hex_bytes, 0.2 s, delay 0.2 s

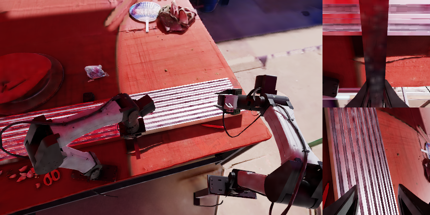R 257 609 394, -68 57 46, 0 -63 78, 50. L -104 714 268, 0 100 -4, 97 1 24, 16. Camera 839, 2 87 50, 100 -2 0

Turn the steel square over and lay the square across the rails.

7BF7CD7F586879783D8C47FB7CC8ED8017E97F5FFF
